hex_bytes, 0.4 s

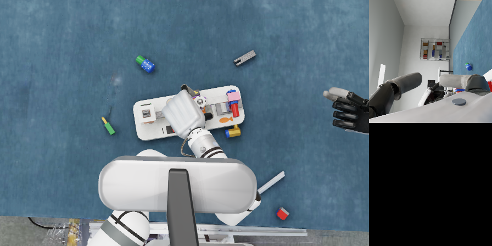R 348 903 215, -77 -5 63, -2 100 5, 22, tips -1 95 123, -16 115 150, -14 79 81, -30 80 71, -46 83 61. L 40 966 206, 48 71 52, -72 -2 70, 39, tips 1 87 128, 20 123 148, 18 80 82, 34 81 71, 54 79 71. Camera 1120, 0 99 15, 100 0 0

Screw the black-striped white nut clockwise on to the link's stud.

800800800800800800BD57FE7F980C80080080080080080080080080080080080080D8047F875F81475E860800800800800800800800800800800800800800800800
